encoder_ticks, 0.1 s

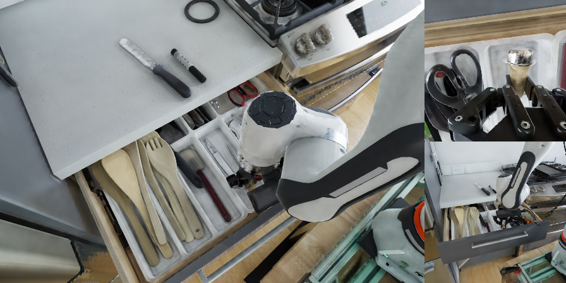R joints 18 7 11 -157 -6 164 48, 333 191 -112, -2 -1 -100, 24 97 -1, 24. Camera 222 414 574, 35 -29 -89, -64 -77 0
2249,2124,2170,256,1975,3910,2596,24

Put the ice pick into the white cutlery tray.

2258,2168,2150,277,1929,3940,2622,0
